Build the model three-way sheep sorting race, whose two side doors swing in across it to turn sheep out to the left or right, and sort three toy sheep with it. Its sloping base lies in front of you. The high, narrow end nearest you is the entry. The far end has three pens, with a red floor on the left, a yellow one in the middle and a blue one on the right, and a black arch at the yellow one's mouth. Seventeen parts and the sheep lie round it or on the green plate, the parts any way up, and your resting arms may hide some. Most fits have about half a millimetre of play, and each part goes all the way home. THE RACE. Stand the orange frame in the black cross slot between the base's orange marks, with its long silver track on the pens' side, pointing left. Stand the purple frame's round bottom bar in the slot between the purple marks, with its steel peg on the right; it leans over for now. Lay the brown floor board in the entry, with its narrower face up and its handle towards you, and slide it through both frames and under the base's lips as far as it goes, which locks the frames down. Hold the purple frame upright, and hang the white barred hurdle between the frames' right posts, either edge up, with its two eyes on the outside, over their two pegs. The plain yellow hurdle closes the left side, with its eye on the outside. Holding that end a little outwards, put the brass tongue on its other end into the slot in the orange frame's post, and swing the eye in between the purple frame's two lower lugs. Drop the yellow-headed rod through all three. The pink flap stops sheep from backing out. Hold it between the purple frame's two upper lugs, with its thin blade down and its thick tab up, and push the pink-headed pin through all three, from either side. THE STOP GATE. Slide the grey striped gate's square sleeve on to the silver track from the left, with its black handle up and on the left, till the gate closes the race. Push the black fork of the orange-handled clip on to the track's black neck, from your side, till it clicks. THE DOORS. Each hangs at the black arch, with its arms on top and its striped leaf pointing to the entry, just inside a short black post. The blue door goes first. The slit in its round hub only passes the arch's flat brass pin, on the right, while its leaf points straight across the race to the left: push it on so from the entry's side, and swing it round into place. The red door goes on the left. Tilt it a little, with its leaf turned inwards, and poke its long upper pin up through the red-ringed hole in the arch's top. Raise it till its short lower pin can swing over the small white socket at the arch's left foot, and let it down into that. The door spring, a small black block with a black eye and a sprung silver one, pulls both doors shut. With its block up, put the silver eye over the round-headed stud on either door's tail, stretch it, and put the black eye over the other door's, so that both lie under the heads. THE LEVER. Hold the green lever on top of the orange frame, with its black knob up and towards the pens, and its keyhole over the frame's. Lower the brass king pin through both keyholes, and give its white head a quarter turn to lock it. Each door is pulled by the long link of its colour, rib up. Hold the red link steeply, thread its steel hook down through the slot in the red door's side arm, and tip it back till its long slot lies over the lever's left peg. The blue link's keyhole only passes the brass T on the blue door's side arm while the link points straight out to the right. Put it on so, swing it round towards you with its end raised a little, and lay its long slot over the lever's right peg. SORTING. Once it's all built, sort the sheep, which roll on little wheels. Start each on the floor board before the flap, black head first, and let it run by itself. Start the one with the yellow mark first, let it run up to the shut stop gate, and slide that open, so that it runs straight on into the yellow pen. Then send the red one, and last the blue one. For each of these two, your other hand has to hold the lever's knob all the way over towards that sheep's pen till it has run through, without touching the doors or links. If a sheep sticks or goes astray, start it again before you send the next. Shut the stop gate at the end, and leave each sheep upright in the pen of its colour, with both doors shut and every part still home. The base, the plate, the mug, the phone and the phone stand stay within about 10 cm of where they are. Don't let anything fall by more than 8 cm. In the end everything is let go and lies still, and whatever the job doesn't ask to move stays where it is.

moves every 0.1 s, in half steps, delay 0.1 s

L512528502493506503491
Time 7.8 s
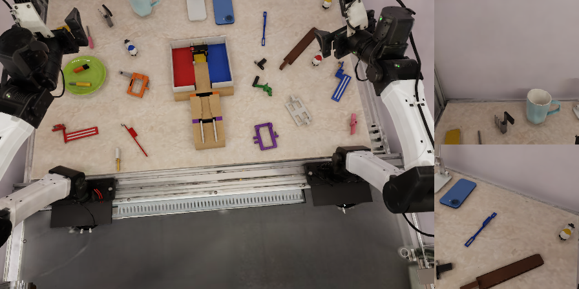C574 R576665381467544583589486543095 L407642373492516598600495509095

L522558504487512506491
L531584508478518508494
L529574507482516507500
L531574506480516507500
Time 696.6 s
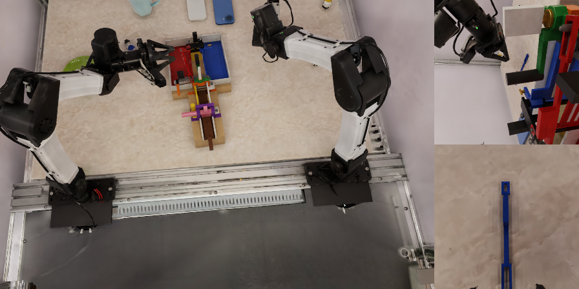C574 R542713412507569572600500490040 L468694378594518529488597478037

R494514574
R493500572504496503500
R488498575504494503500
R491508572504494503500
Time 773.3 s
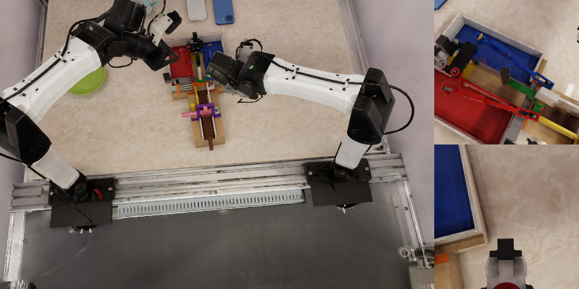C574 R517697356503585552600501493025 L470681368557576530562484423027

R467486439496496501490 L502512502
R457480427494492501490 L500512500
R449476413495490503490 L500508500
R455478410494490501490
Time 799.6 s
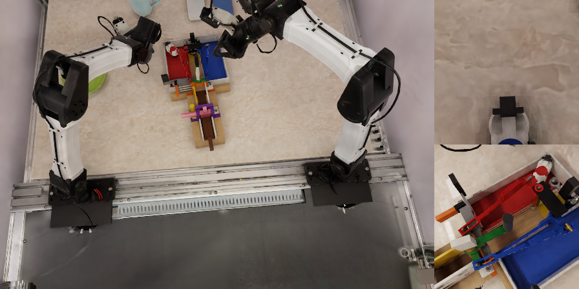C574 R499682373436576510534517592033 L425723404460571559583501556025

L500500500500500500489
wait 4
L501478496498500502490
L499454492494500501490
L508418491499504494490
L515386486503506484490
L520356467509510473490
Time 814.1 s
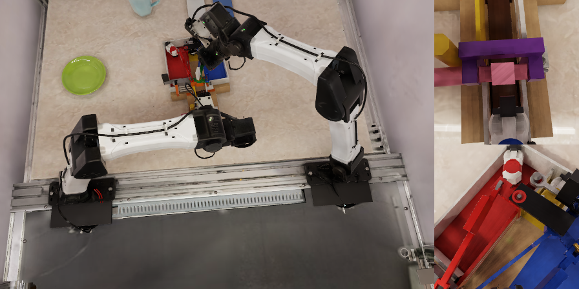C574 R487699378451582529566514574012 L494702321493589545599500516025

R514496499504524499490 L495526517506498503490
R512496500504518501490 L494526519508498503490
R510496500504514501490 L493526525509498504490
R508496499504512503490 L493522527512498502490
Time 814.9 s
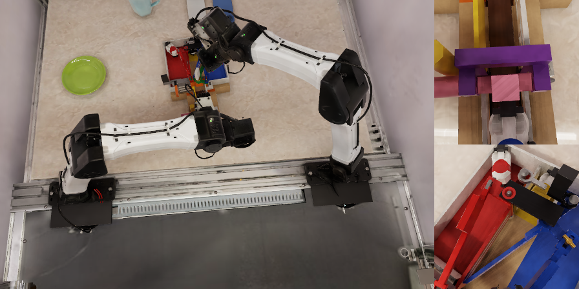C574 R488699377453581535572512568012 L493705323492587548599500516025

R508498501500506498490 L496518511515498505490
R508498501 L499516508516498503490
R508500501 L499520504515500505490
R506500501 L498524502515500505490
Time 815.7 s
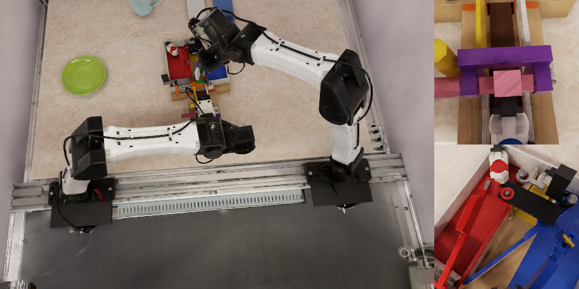C574 R488699377455581536574512566012 L493706323492583555599499516025

L497528504513500506490
L497528504511500506490
L497526506509500506490
L497524506509498506490
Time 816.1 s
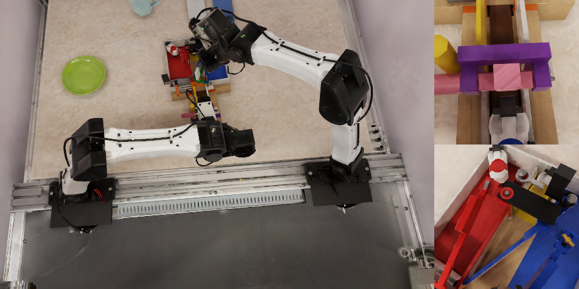C574 R488699377455582536574512566012 L493706322492582557599499516025

L497524506509500508490
L497524506509500508490
L495524505507500507490
L495518503503500505490
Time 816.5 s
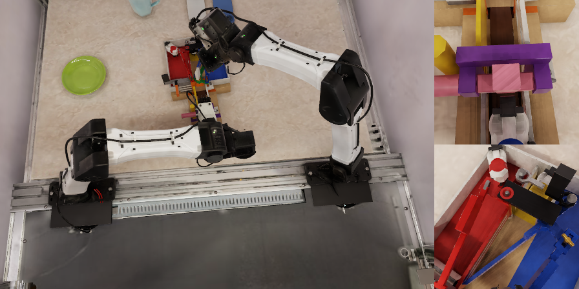C574 R489699377455582536575512566012 L493707323491581558599500516025

L499508504
hold
hold
hold
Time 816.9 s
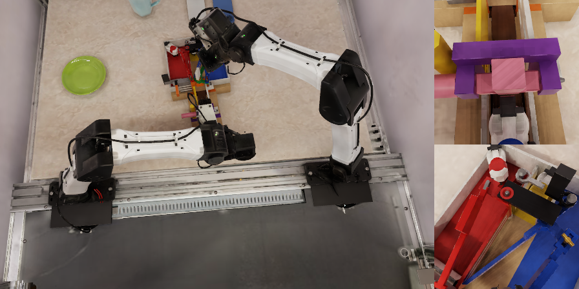C574 R489699377455582536575512566012 L493709323489579560599501516025

hold
L500498500500500500514
L500498500500500500508
L500498500500500500506
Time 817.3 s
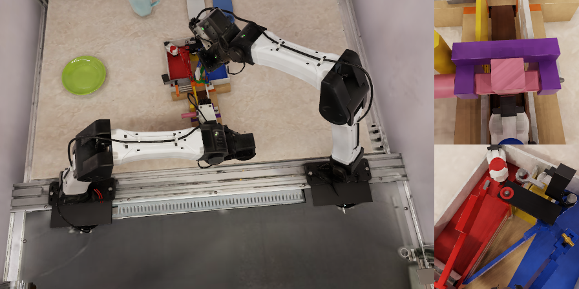C574 R489699377455582536575512566012 L493709323489579560599501516031

hold
hold
hold
hold
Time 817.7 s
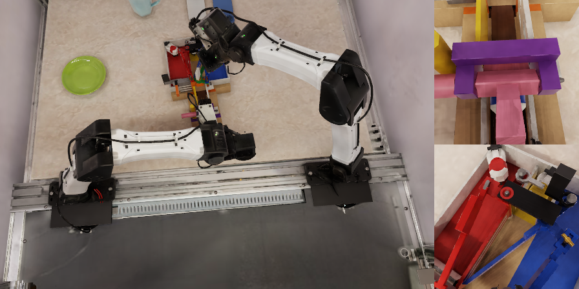C574 R489699377455582536575512566012 L493709323489579560599501516033

hold
hold
hold
hold
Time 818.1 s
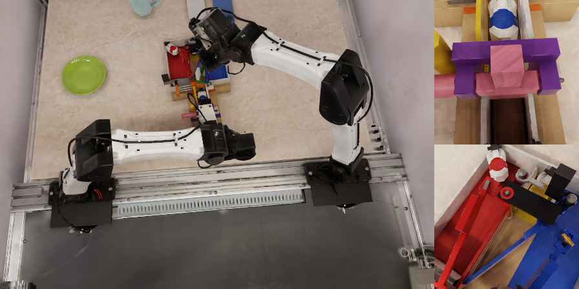C574 R489699377455582536574512566012 L493709323489579560599501516033

hold
hold
L496482487500498502500
L495466475499498504500
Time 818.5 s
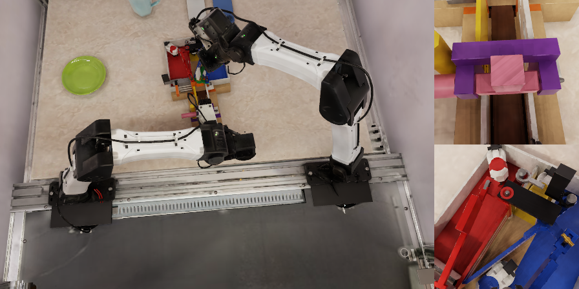C574 R489699377455582536574512566012 L493709323489579560599501516033

L501452464
L504450456500500502500
L498470467
L487490481499500506500
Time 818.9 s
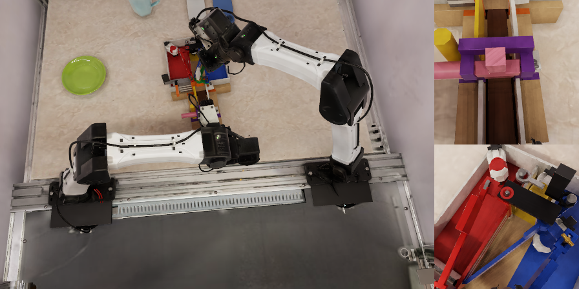C574 R489698377455582536574512566012 L495702319492579560599498516033

L483504493499498508500
L486506497499498506500
L488506498
L490506500
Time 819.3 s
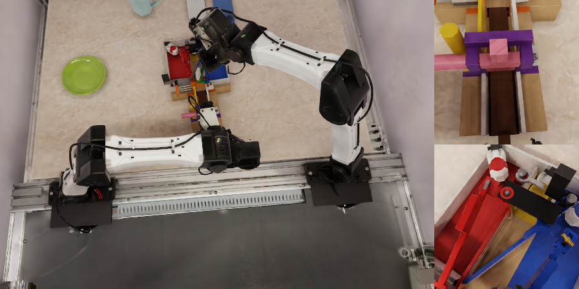C574 R489698377455582536574512566012 L495700317491579560599499516033

L492506499
L494506499
L494506499
L496504499
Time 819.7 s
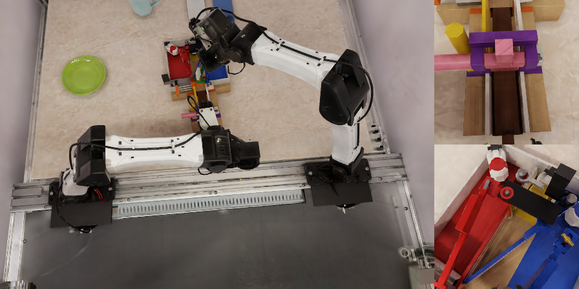C574 R489698377455582536574512566012 L494700317490579560599500517033

L498504500
hold
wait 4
R492500499497486504490
R485500495497470506490
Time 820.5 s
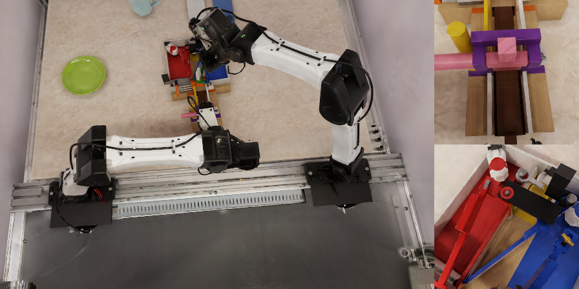C574 R489698377455582536574511566012 L494701317489579560599501517033

R477500494497460508490
R470502495498454510490
R466504496498452512490
R462506497497452514490
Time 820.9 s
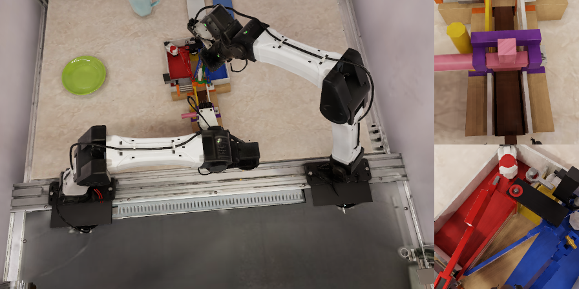C574 R489698376452582530566511574012 L494701317489579560599501517033

R461508503495456513490
R460508507495460515490
R466508506495470513514
R471508505497478514512
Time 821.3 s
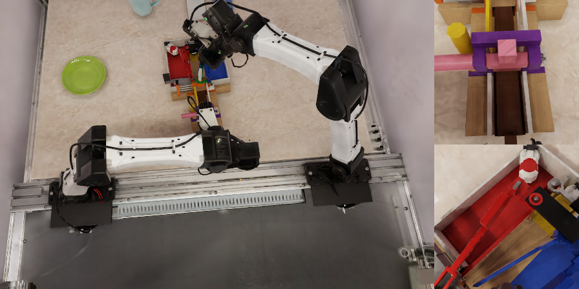C574 R487698377447582522553513584012 L494701317489579560599501517033

R473508505498484512511
R477520504499488508500
R480524507499490506500
R482526507499492506500
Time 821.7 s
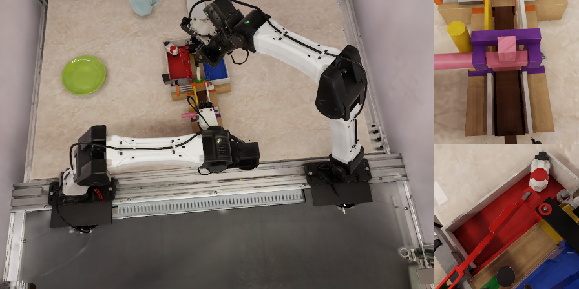C574 R485695376442580518548515586024 L494701317489579560599501517033

R495518503499492504500 L487478514496504501495
R508508499498494502500 L472458529493508503495
R520502493496494497500 L463440538491510504500
R535488488496492497500 L452420548492510499500
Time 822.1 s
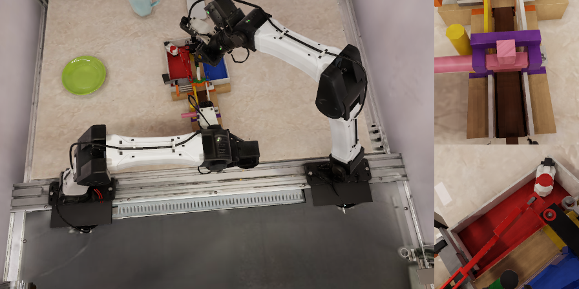C574 R485694376440578516545517588024 L493701318488580559599503515028

R548474484496490497500 L448404549493512493500
R554464482498490498500 L456410543496514491500
R567452488500490500500 L452426548496514489500
R577450490500490502500 L451444556498514491500
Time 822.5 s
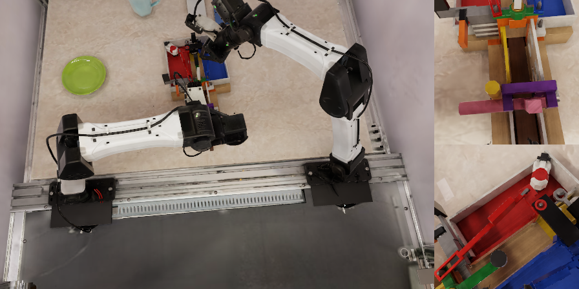C574 R490691377439578514542517589024 L486690326491581558599502512028

R579460490498490500500 L453460558498514491500
R582470487496490499500 L452468560500512490500
R579476482496488499500 L453476558500510488500
R574478475496488499500 L451484554502508488500
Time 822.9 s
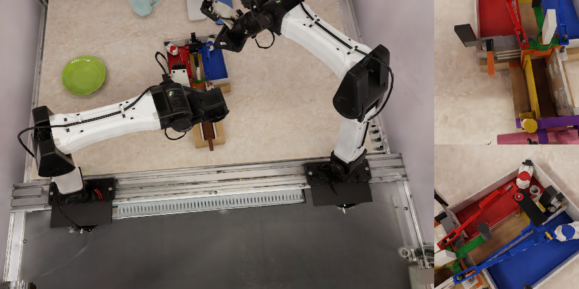C574 R500682380437576515539515591024 L475686335491582556599504510028

R560484474496488499500 L467484545502506488500
R537494474494490499500 L477484538505508487500
R517508473492492499500 L486484532505508487500
R509516473492494497500 L483486527505508487500
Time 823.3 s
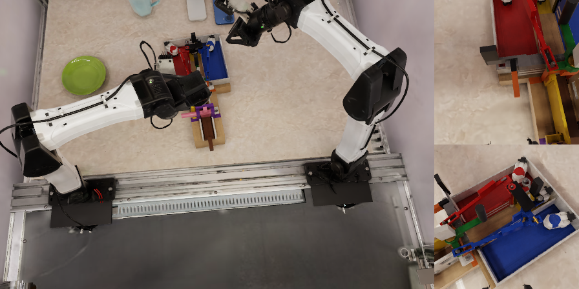C574 R508677380435575513536515592024 L467687342490583555599505509028

R506516477492496497500 L485480528506506487500
R508516479492498497500 L489480524507506485500
R508516479492498497500 L494480519507506485500
R506514481492498497500 L497482518506506487500
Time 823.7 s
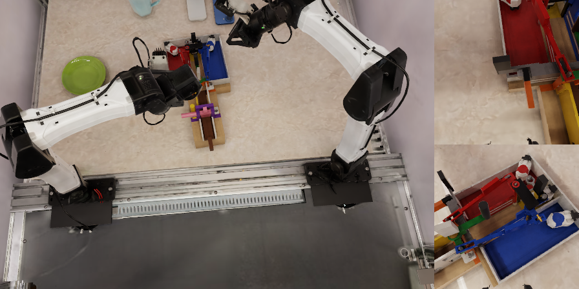C574 R508678379435575512535516592024 L463688345491583556600505508028

R505504487 L497480518506506487500
R501496492 L497480518506504487500
R499496496 L497480518506504487500
L501478514506504487500
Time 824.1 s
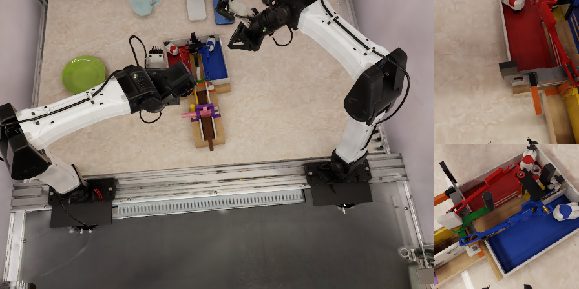C574 R509679377436576509534518592024 L461688347492582556600505507028

L506478511505504487500
R500504502 L509480508505504487500
R500504502 L509480506505502487500
L509478506505502487500
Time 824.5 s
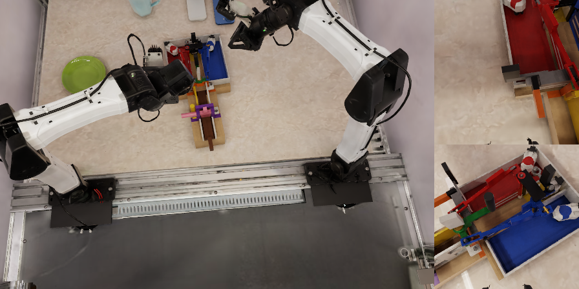C574 R509679377436576509534517592024 L461688347492582556600505506028

L507478505506502487500
L507480505506502489500
L505486505504502491500
L504496503
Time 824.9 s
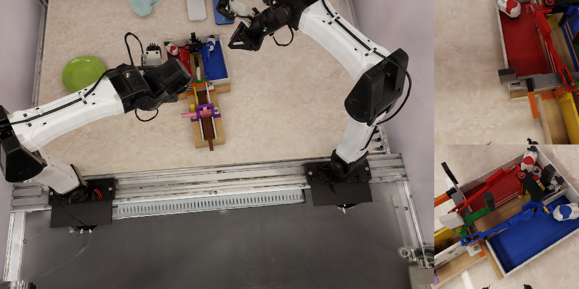C574 R509679377436576509534517592024 L461685348497581558600499506028

L502504502
L500506500
hold
hold
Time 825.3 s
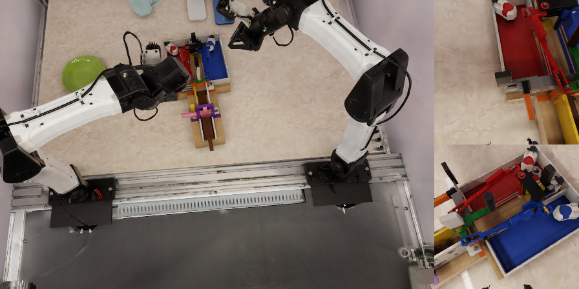C574 R509679377436576509534517592024 L462685348498581558600498505028

hold
L506518523
L510536547502502498500
L514546557503504496500
L509564561
L510568559500504500500
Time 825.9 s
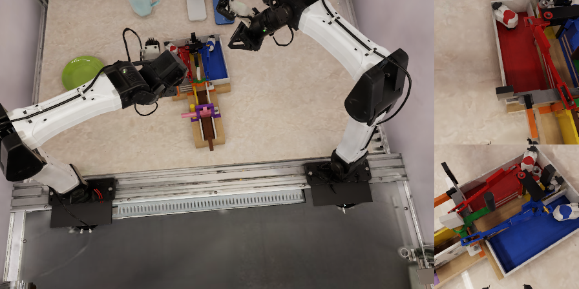C574 R509679377436576509534517592024 L461688354499581559600497506028

L508566556
L508562554
L505560542498502502500
L504556533497500504500
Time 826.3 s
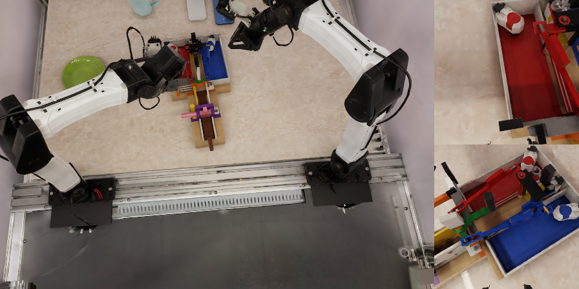C574 R509679377436576509534517592024 L460697361499581559600497506028

L517542519497502504495
L526530511498502502495
L535520507
L542510506
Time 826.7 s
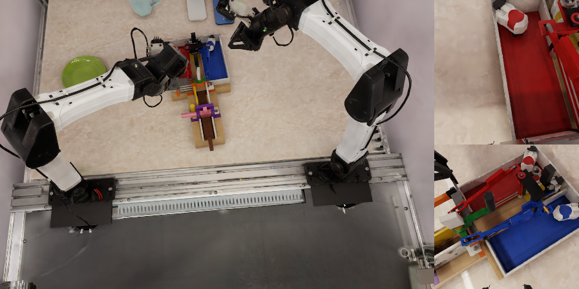C574 R509679377436576509534517592024 L460703364497582558600499506024

L547500509
L548498507
L536500501
L529506499
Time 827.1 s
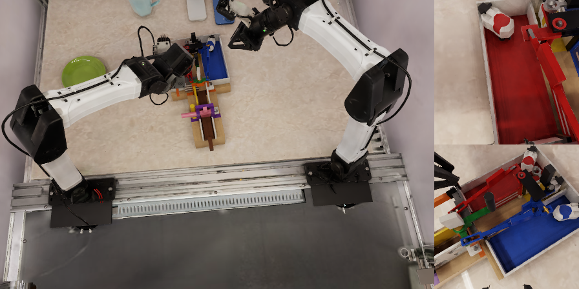C574 R509679377436576509534517592024 L466703366499581558600498505024

L525508498
L529506499
L525506498
L521506496
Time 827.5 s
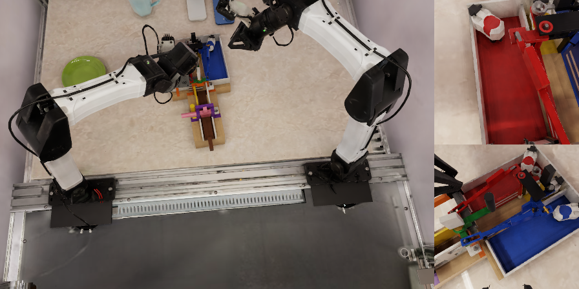C574 R509679377436576509534517592024 L468703367499581558600497505024

L519506495
L521506498
L523506498
L518506499
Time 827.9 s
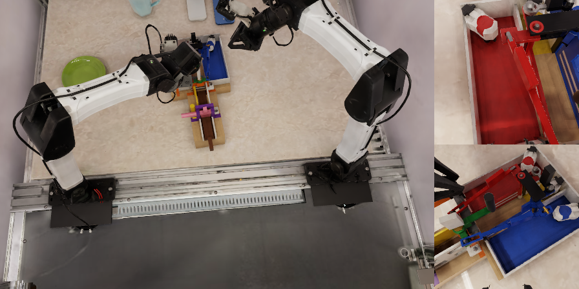C574 R509679377436576509534517592024 L470703367500582558600497505024

L513506498
L509504498
L507504497
L507504497
